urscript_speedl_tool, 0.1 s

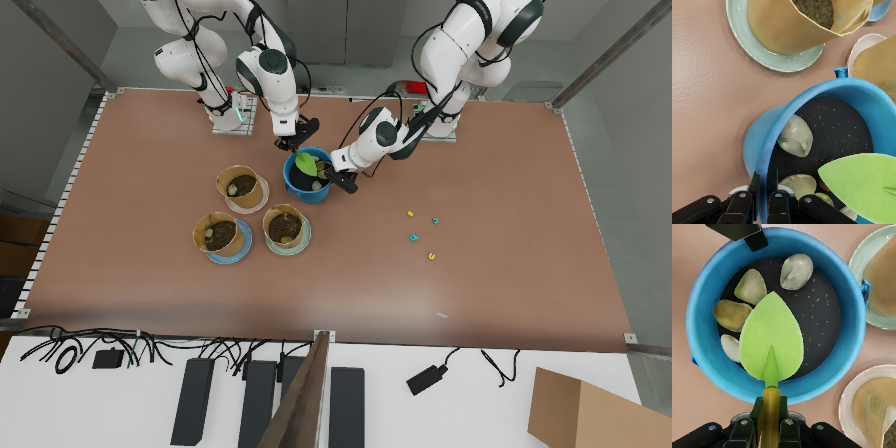R -150 800 567, 0 100 0, -68 0 -73, 17. L -11 872 469, -45 89 6, -80 -44 40, 10. Camera 1047, 1 95 31, 100 -1 0

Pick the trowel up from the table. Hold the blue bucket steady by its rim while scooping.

speedl(in_tool([0.000, 0.007, 0.063, 0.00, -0.08, 0.00]), a=5) # right
rq_move(255) # right
speedl(in_tool([0.000, 0.000, 0.000, 0.00, 0.00, 0.00]), a=5) # left
rq_move(254) # left
